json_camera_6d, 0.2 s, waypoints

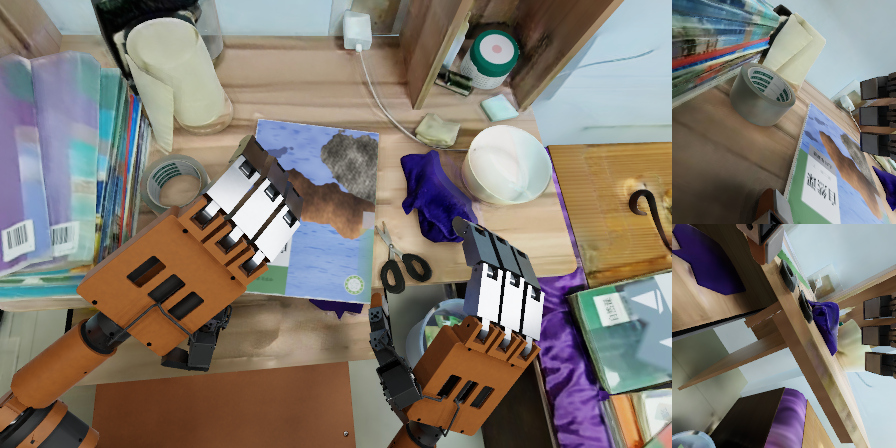R 113 103 597, -38 -36 85, -91 31 -28, 114, tips -129 -32 146, -226 -162 111, -203 -195 108, -176 -221 95. L -156 32 564, -27 -16 95, 10 -99 -13, 115, tips -128 42 142, -206 170 113, -183 202 110, -153 225 99. Camera 601, 9 -33 -94
{"right": {"position": [0.113, 0.103, 0.597], "rotation": [0.163, 0.881, 0.445, -0.909, 0.310, -0.280], "gripper": 0.114, "thumb": [-0.129, -0.032, 0.146], "index": [-0.226, -0.162, 0.111], "middle": [-0.203, -0.195, 0.108], "ring": [-0.176, -0.221, 0.095]}, "left": {"position": [-0.156, 0.032, 0.564], "rotation": [-0.958, -0.057, -0.280, 0.098, -0.986, -0.134], "gripper": 0.115, "thumb": [-0.128, 0.042, 0.142], "index": [-0.206, 0.170, 0.113], "middle": [-0.183, 0.202, 0.110], "ring": [-0.153, 0.225, 0.099]}}

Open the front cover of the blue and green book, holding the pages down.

{"right": {"position": [0.113, 0.103, 0.597], "rotation": [0.163, 0.881, 0.445, -0.909, 0.310, -0.280], "gripper": 0.114, "thumb": [-0.129, -0.031, 0.147], "index": [-0.225, -0.162, 0.112], "middle": [-0.203, -0.194, 0.109], "ring": [-0.176, -0.221, 0.095]}, "left": {"position": [-0.154, 0.032, 0.564], "rotation": [-0.960, -0.061, -0.272, 0.100, -0.986, -0.131], "gripper": 0.114, "thumb": [-0.129, 0.042, 0.142], "index": [-0.206, 0.170, 0.113], "middle": [-0.183, 0.202, 0.110], "ring": [-0.153, 0.225, 0.099]}}
